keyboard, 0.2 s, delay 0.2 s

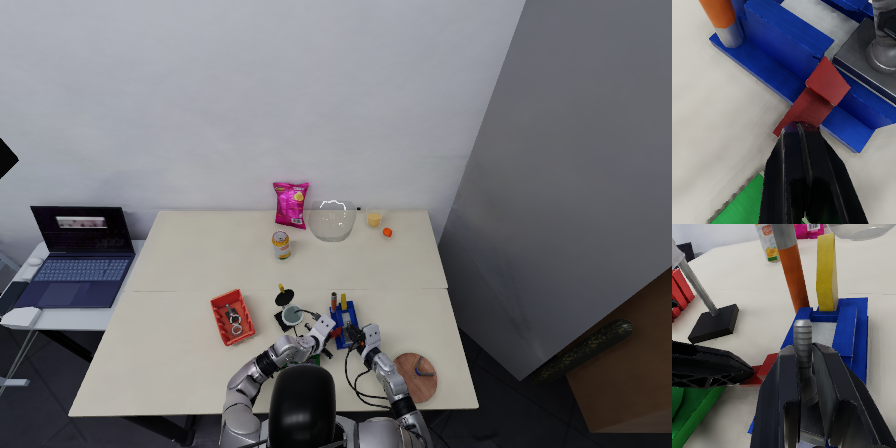R 62 1020 442, -56 21 80, 82 26 51, 10. L -7 1057 434, 47 70 53, 76 -1 -65, 0. Camera 1089, 1 76 65, 100 -2 0

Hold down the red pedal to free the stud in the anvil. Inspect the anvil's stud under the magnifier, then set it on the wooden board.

R> a1 r13 s1 q1 x10 L> r8
